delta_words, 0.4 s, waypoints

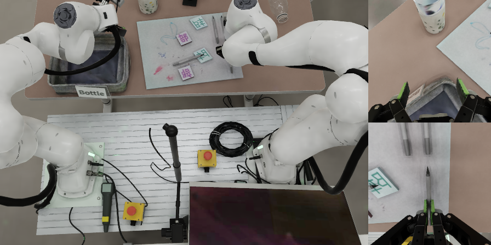R 181 1116 623, 1 100 0, 100 -1 10, 8. L -276 1026 723, 17 84 52, 86 13 -50, 88. Camera 1155, 0 95 30, 100 0 0

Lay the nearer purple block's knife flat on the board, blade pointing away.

R right 4 down 10 away 2 ccw 2 close 8
